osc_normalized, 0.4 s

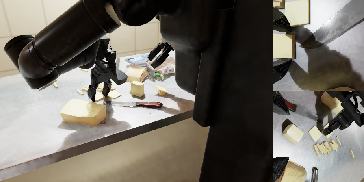R 374 -55 153, 24 60 -76, 93 -37 0, 90. L 424 188 15, 27 10 -96, -34 94 0, 60. Camera -426 426 504, 79 -40 -47, -45 -89 0

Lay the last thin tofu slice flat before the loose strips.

[0.000, 0.000, 0.000, 0.000, 0.000, 0.000, -0.72, -0.007, 0.004, 0.066, 0.003, 0.005, 0.001, -0.20]
